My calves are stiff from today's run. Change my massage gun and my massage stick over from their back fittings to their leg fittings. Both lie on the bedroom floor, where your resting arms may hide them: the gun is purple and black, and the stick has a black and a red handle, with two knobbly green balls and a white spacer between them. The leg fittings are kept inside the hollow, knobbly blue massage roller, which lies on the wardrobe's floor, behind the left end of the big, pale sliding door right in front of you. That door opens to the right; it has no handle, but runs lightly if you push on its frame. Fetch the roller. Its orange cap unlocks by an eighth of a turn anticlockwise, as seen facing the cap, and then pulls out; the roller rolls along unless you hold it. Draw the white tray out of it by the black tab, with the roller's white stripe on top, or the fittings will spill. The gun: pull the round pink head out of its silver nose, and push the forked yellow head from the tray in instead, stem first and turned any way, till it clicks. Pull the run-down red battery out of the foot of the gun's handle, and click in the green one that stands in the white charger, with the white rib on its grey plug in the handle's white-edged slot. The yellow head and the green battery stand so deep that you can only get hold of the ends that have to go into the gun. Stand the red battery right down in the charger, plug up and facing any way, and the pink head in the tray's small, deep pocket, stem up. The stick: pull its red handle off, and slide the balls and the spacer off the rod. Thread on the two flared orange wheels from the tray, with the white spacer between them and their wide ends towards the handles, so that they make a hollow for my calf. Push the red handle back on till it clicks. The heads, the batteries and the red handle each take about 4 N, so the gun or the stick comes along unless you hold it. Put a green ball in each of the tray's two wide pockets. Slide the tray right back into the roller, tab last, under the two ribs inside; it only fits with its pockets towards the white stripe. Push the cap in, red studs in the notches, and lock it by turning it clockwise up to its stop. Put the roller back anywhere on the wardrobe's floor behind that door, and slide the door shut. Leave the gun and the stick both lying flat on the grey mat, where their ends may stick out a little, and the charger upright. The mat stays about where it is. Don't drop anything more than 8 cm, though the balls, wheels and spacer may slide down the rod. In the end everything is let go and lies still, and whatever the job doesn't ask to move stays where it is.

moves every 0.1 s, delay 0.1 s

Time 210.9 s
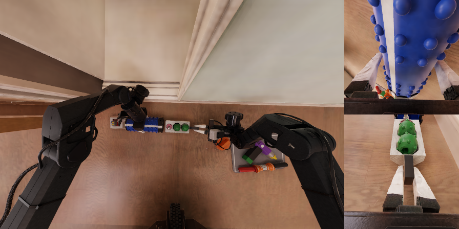C592 R529642228406534507505493600013 L461642233511586451502549587077

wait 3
R498502501
R497503503
R496504502
R498504500
R499503498
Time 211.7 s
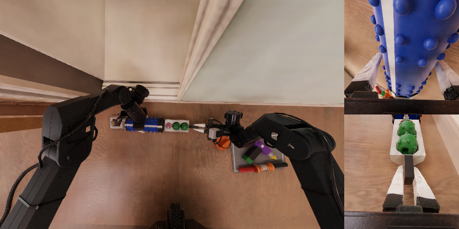C592 R528642230406534507505492600013 L461642233511586451502549587077

R500503498
R500502498
R500502498
R500502498
R500502498
hold
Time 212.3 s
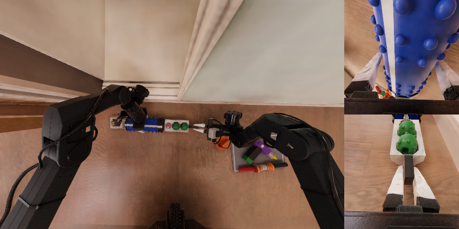C592 R528643230406534507505493600013 L461642233511586451502549587077

hold
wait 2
R496500500500501500490
R493500500
R491499499
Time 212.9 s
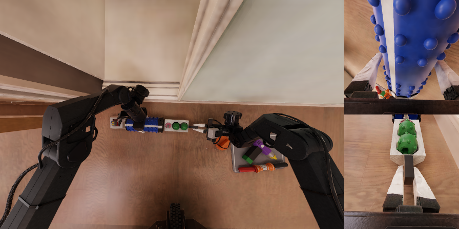C592 R527643230406534508506493600013 L461642233511586451502549587077

R491500499
R492500500
R492500501
R492500501
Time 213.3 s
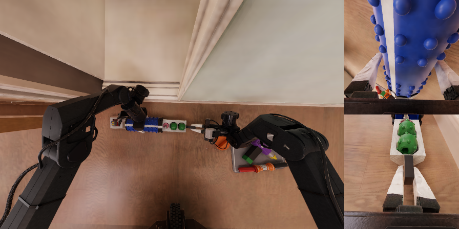C592 R524643229406534508506493600013 L461642233511586451503549587077

R492500500
R491500500
R490500500
R484500500
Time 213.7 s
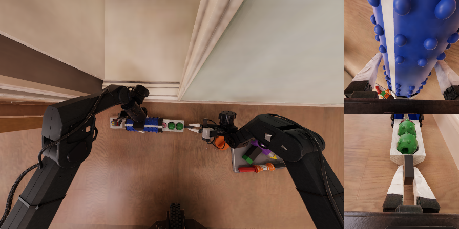C592 R521643230406534508506493600013 L461642233511586451503549587077

R479500500
R470500501
R466500501
R463501501
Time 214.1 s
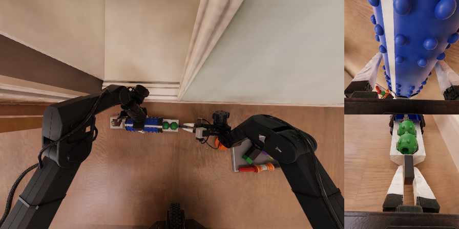C592 R512643230406534508506493600013 L461642233511586451502549587077

R463501501
R462501501
R462500501
R476500500
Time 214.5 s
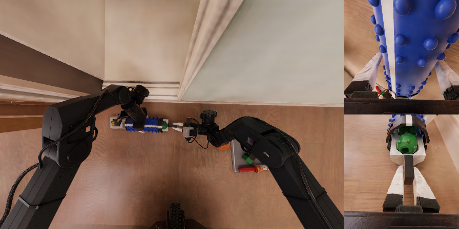C592 R498643231406534508506493600013 L461642233511586451502549587077

R479501500
R480502500
R476501500
R485500501
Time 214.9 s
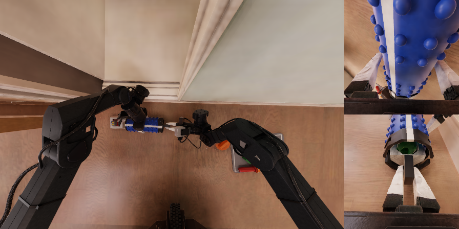C592 R489643232406534508506493600013 L461642233511586450502550587077

R489501500
R489501500
R487500500
R490500501
